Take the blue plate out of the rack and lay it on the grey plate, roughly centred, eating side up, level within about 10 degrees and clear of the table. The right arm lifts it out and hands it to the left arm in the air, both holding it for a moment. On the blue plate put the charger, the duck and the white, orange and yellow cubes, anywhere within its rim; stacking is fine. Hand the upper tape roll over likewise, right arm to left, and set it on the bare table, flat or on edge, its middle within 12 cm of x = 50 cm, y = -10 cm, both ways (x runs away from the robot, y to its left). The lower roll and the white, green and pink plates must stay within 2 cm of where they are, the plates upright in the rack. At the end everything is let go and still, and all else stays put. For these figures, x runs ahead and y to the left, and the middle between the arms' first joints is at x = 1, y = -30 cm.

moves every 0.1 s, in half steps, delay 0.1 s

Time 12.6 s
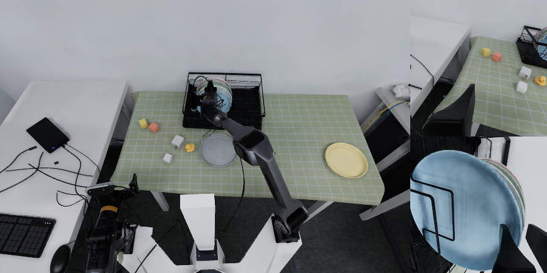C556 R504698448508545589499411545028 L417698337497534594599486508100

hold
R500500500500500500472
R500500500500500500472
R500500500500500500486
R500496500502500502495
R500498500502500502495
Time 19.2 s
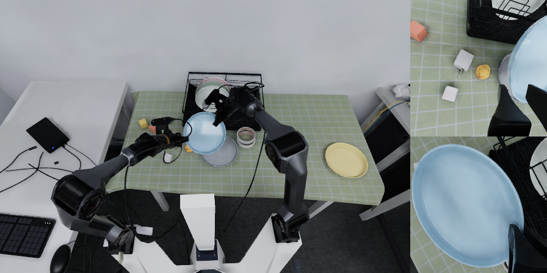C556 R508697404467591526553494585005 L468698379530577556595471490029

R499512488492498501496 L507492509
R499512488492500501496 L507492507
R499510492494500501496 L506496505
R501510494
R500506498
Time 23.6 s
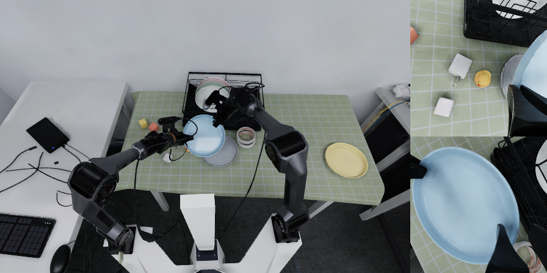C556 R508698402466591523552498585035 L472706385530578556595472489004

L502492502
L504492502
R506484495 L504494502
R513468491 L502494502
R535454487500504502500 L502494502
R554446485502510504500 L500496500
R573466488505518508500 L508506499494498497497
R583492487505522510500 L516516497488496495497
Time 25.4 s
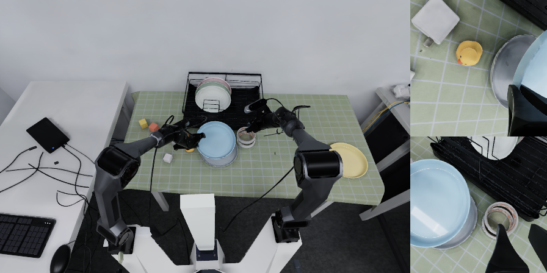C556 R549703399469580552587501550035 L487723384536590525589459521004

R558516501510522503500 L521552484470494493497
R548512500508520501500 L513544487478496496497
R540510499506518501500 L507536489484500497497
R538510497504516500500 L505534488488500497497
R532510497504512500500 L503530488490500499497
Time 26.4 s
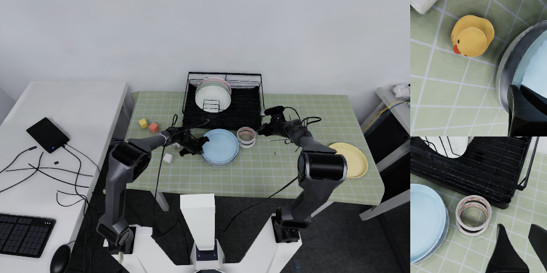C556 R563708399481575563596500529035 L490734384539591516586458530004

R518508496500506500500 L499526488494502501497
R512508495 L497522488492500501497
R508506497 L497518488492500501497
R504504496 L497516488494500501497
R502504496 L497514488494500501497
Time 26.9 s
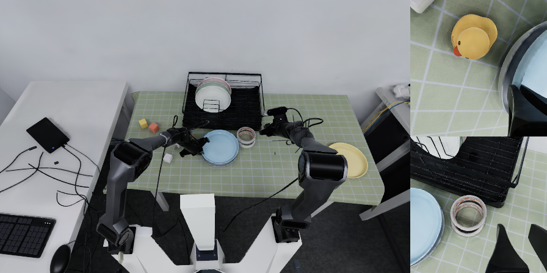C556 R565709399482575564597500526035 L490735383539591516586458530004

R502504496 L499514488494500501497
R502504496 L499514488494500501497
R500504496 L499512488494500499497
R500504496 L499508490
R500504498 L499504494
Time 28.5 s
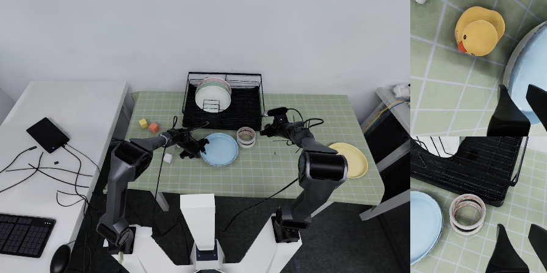C556 R566709399483575564596500527035 L490737382539591513586459531033

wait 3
L494484497
L486468497
L470450495504502502500
L456440496506504503500
L439450507509510507500
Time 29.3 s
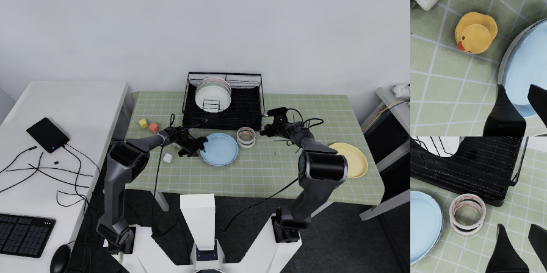C556 R566709399483575564596500527035 L488731382540591515585458530034

L428464518515518509500
L422480525519524512500
L419488529521528512500
L419494533523528512500
L422494537523528512500
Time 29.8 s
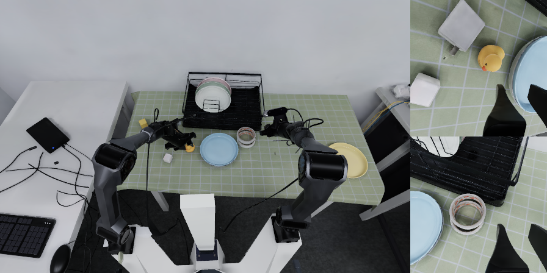C556 R566709399483575564596500527035 L472725388537591520591460512034

L424496540525526512500
L426496544527526512500
L424496546527526512500
L424498546527526512500
L424500546527524512500
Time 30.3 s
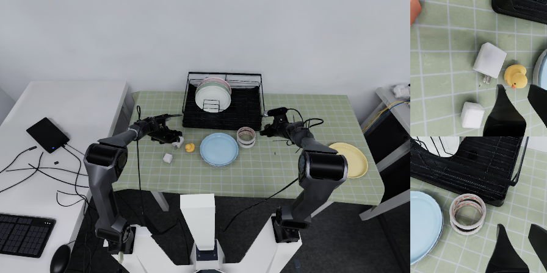C556 R566709399483575564596500527035 L456724396535589528594467488034

L426504546525524514500
L426508546525524514500
L426510546525524514500
L423506550527524516500
L423504554527524516500
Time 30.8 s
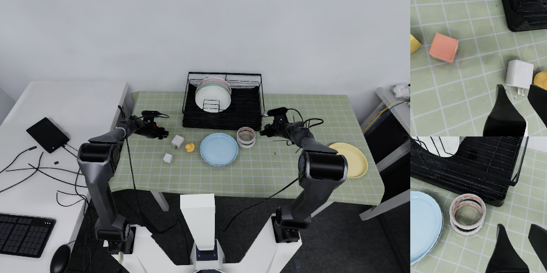C556 R566709399483575564596500527035 L443725403534587536592477468034

L427506552525524516500
L434508548523522514500
L451508536517516512500
L463508531515512509500
L469510529513510507500
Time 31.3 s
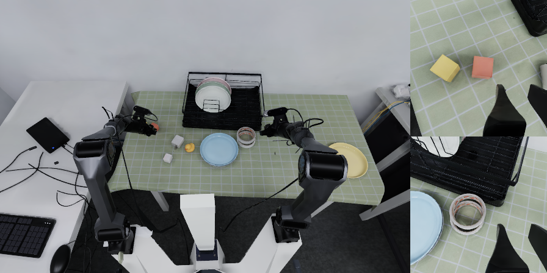C556 R566709399483575564596500527035 L429726412532583545587493451034

L473510528511508507500
L474510526510508505500
L478508520508504505500
L486510519506502503500
L495512516
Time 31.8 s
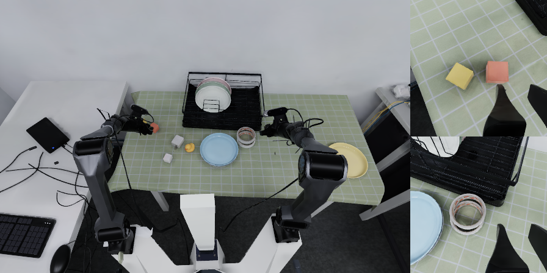C556 R566709399483575564596500527035 L425728415532582548584498446034

L496516518502502502500
L496516518
L497514516
L497510510
L497506506
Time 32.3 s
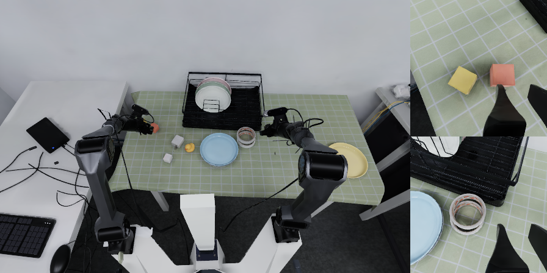C556 R566709399483575564596500527035 L425730418533582548583499445034

L497504506
L497502506
L498504504
L498504502
hold
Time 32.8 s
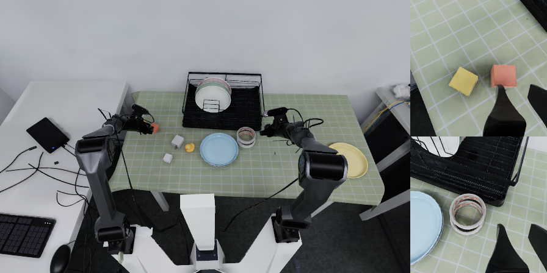C556 R566709399483575564596500527035 L424730418532581548583499445034

hold
hold
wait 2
L503512508502500500522
L509524517500500500522
L510532521500498500511
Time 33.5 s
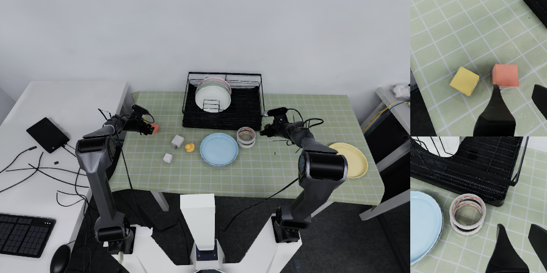C556 R566709399483575564596500527035 L424732419532582549583501445055

L512532521
L515526517
L513520515
L509512511
L509510509
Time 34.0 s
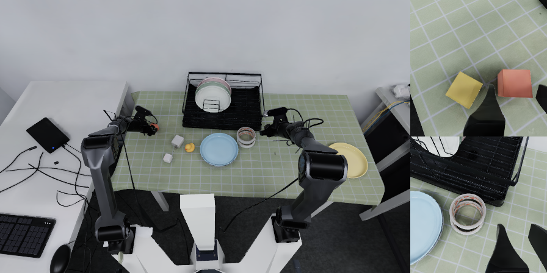C556 R566709399483575564596500527035 L425738422531582548584500446056

L509510509
L509512511
L509512511
L509510509
L508504505
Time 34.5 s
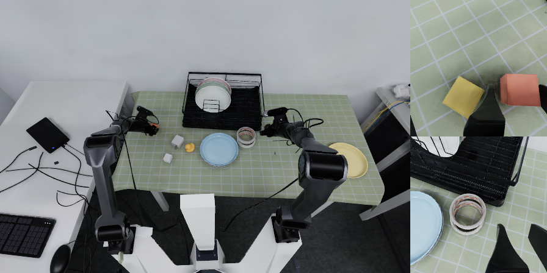C556 R566709399483575564596500527035 L426741424531582548584500446056

L506500503
L506498501
L504498500
L504498500
L504498500
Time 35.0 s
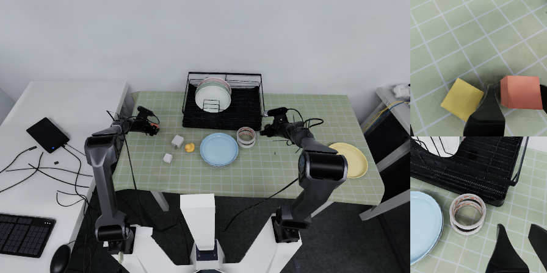C556 R566709399483575564596500527035 L427741425531582549584500446056

hold
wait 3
L500500500502500500460
L500500500502500500460
L500500500500500500460
L500502496500500500469
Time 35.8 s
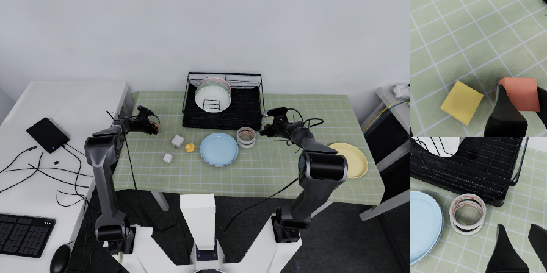C556 R566709399483575564596500527035 L427741425531581550584501446033

L500502496500500500469
L500502496500500500469
L502478496
L504454496498500502490
L508434497
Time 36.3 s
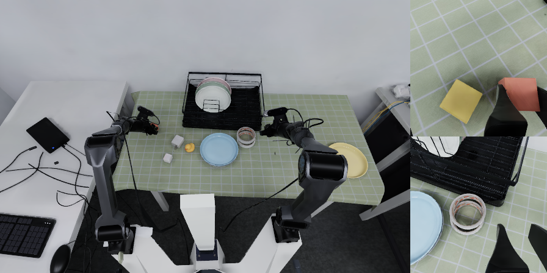C556 R566709399483575564596500527035 L427739424531581550585501447033

L510424497
L510444497
L508468499
L504486500
L504492500
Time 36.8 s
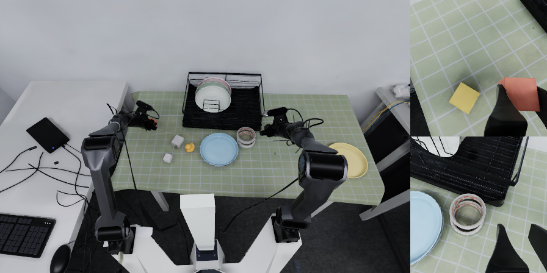C556 R566709399483575564596500527035 L428731424529582549585502447033

L504492500
L504492500
L504492502
L502492502
L502494502
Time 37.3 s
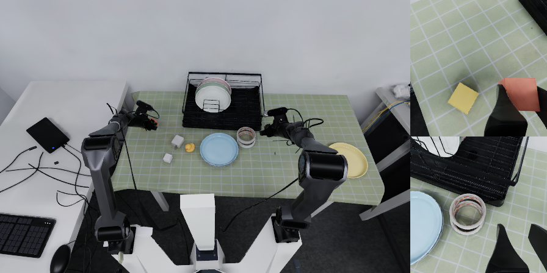C556 R566709399483575564596500527035 L428730424530582549584501446033

hold
hold
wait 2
L516498497
L533496493
L557494487498498502490
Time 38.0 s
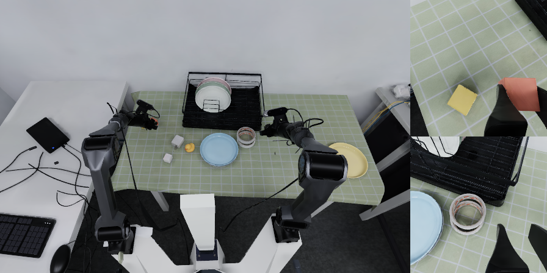C556 R566709399483575564596500527035 L430729424531582549584501446033

L570496482
L576498481498496502490
L576498481
L574498480500494502490
L572496480500494502490
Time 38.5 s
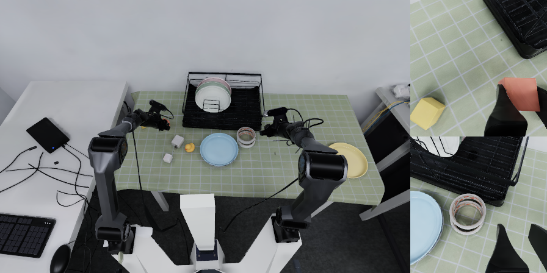C556 R566709399483575564596500527035 L448727420531583547584500445033

L572496480
L572496482
L574496482
L574498482502496500490
L574496482
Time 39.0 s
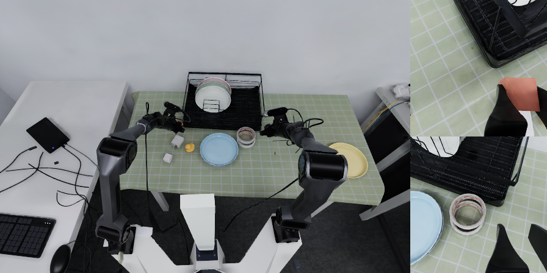C556 R566709399483575564596500527035 L463726415529584546584500446033

L576494483504498496490
L578490485504498496490
L579488489506498497490
L579488489506498497490
L579492487506498497490
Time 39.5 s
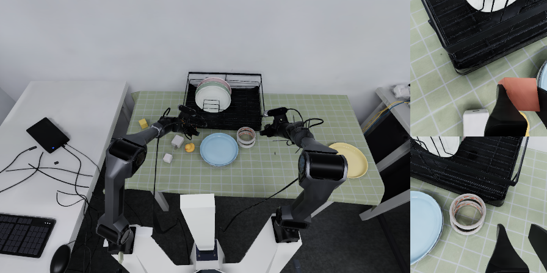C556 R566709399483575564596500527035 L481725409530584546584499446033

L580500485
L582504485
L582512483
L580516481
L574528478500498498490
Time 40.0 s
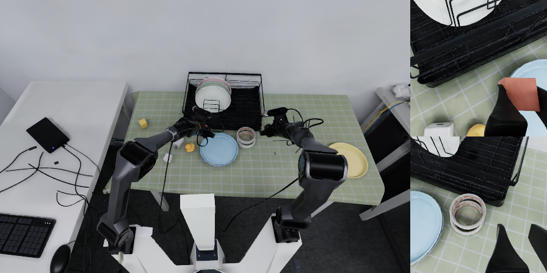C556 R566709399483575564596500527035 L497723406531582549585500447033

L566534480
L547532486
L533536493
L522538496
L516540497
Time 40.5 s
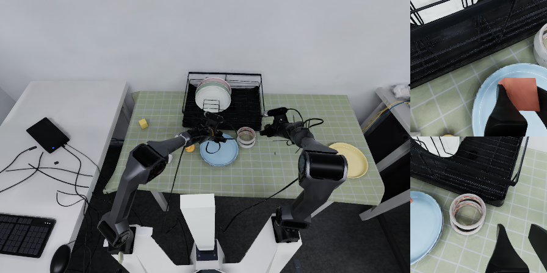C556 R566709399483575564596500527035 L508727402531582549585499448033

L516538497
L514528499
L512522503
L510520505
L508524505
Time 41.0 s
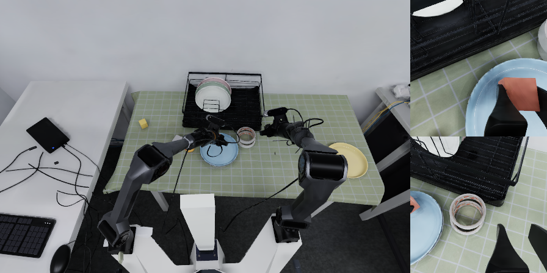C556 R566709399483575564596500527035 L509733401529582549586500449033

L508526505
L508526503
L506520501
L506516501
L506512501
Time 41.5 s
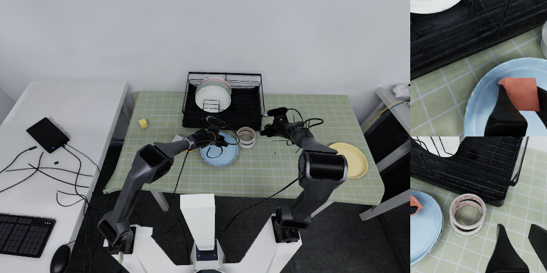C556 R566709399483575564596500527035 L510735402529582549586500449033

L504512500
L504512500
L504514500
L502512500
L502508498
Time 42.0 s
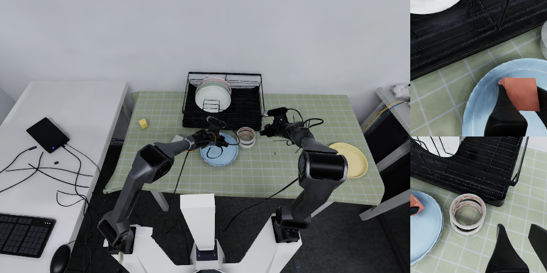C556 R566709399483575564596500527035 L510736402530582549586499448033

L500504498
hold
hold
hold
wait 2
L500500500502498500532
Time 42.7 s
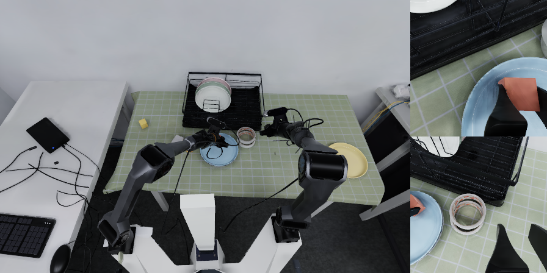C556 R566709399483575563596500527035 L510737402531582549585499448033

L500500500502498500532
L500500500500500500526
L500498500500500500507
hold
hold
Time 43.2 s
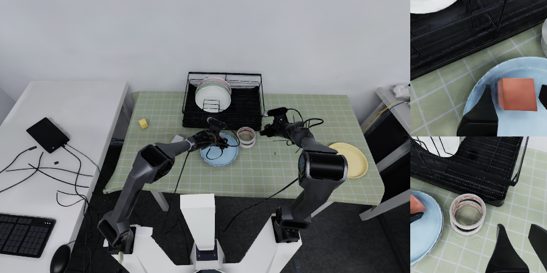C556 R566709399483575563596500527035 L510737402530581550585500448063

hold
L496482496
L495466494498500498500
L489444487
L483426482
L461432483498498502500
L441444483495498506500
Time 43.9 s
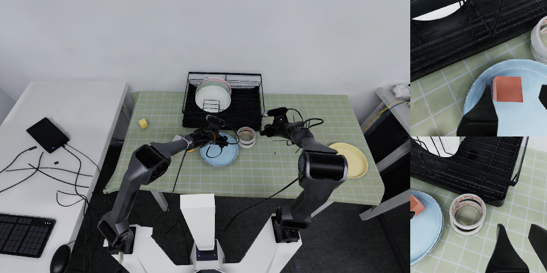C556 R566709399483575563596500527035 L510729400532581549585498448063

L425468487493498507500
L412484494491496507500
L408494498491496507500
L408498498492496505500
L410500498494496505500
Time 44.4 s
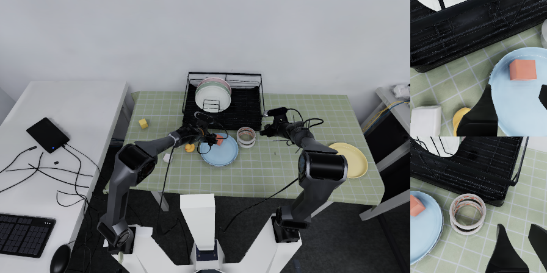C556 R566709399483575563596500527035 L495723398528584546586499449063

L412502498494498505500
L416502501496498504500
L418502501496498504500
L417502503498498504500
L417502503498496504500
